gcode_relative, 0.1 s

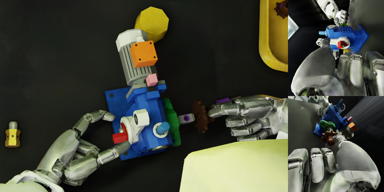R 362 -139 75, -21 98 -2, -5 1 100, 26, tips -46 -81 197, -44 -115 198, -22 -77 100, -1 -79 92, 17 -86 81. L 310 54 85, 21 -98 0, 70 15 -70, 80, tips -58 54 199, -58 148 199, -20 76 100, 0 78 94, 19 84 83. Camera 140 211 900, 29 -24 -93, -3 -97 24

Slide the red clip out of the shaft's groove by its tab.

T1 G91 G1 X4.9 Y-6.9 Z2.9 A-1.8 B-1.2 C0.4 S0.0
T2 G91 G1 X0.8 Y-0.1 Z1.0 A0.0 B-0.9 C0.0 S38.3
T2 M100 (thumb) 4.1 8.4 -1.4
T2 M100 (index) 4.6 -10.3 -1.2
